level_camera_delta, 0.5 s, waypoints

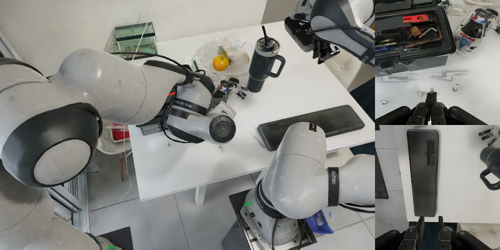R 429 551 635, 32 94 10, -29 -1 96, 25. L 59 798 526, -7 82 56, 99 2 10, 4. Camera 934, 0 83 56, 100 0 0

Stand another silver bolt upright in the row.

R500500500 L501546529562506503496
